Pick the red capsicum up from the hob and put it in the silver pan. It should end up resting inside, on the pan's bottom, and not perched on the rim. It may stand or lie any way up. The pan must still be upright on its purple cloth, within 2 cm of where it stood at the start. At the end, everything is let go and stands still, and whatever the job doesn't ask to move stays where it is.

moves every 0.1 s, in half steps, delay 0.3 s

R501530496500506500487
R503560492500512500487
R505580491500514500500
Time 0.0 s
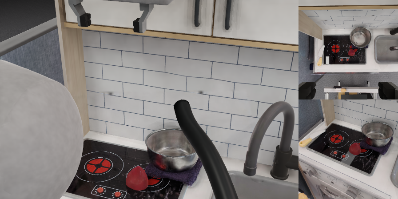C527 R489539394501600504594500466079e449459282

R502550498500510500506
R504544503500510500500
R505554505498512502500
R510578503498514502500
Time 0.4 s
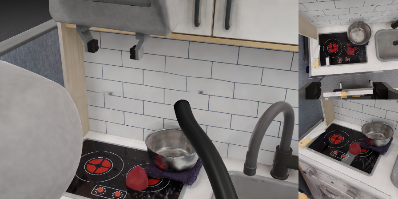C527 R490552392501600504591501458065e450457286

R505552505500510500500
R505544509500510498500
R507552509500512500500
R512576514498514502500
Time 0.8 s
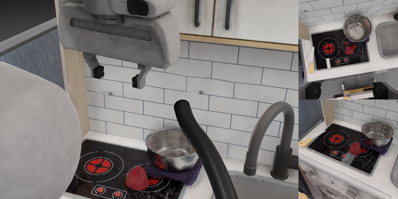C527 R491563392500600503587501451065e452454295

R508552511500510500500
R506544513500510500500
R508550513500512500500
R514576516498514502500
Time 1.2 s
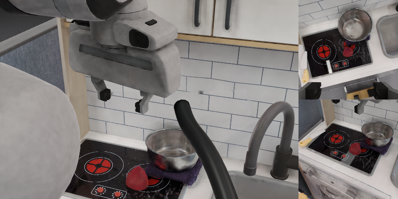C527 R492575394500600502582501443065e457452307

R510552518500510500500
R507542519500510500500
R508550517500512500500
R513572520498514500500
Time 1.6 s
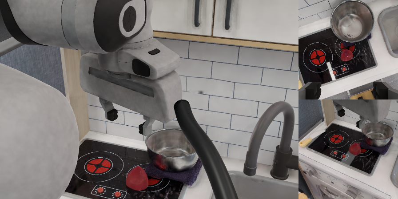C527 R494586396500600501577501437065e463453322

R512554518498510500500
R506532513500506500500
R503526508500506500500
R503538508500508500500
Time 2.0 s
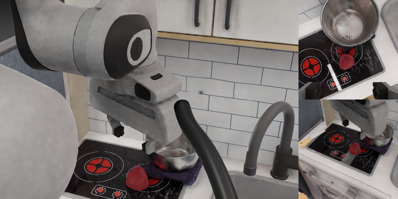C527 R496597400500600500571500430065e469455335

R505534509500506500500
R505522507
R503516505500504500500
R503516507
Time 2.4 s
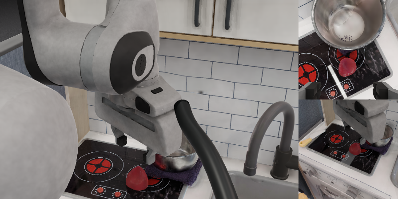C527 R497603401500600500568501427065e473458342

R503518507498502500500
R501516504500502500500
R501516504500504500500
R501510504
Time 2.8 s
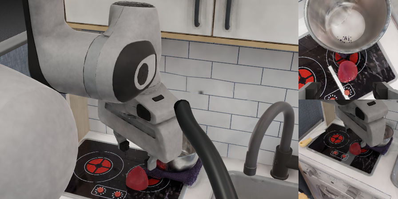C527 R497606401499600500567500425065e475460346

R502506502
R502500502
hold
hold
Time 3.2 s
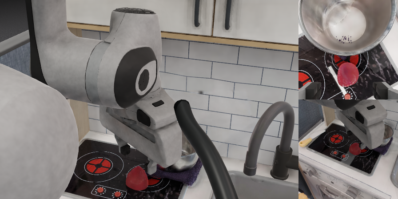C527 R497608402499600500565500424065e476461349

R500516500
R500530500
R502536502
R501528504
R501516504
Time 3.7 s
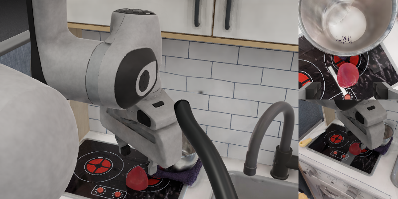C527 R497610402499600500565500424065e476462350

R500514502
R502516500
R502518502
R502516502
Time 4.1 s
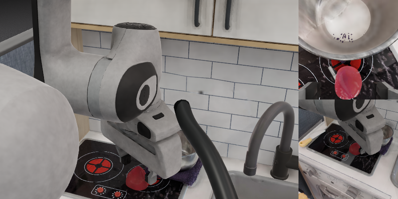C527 R497615402499600500565500424065e479466355

R500512502
R500506502500500498460
R500502502500500498460
R500502502500500500460
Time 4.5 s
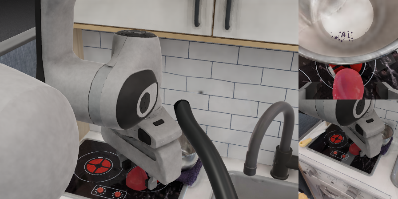C527 R498618402499600500565500424065e479467358

R500502500500500500466
R502502500500500500466
R500502500500498500466
hold
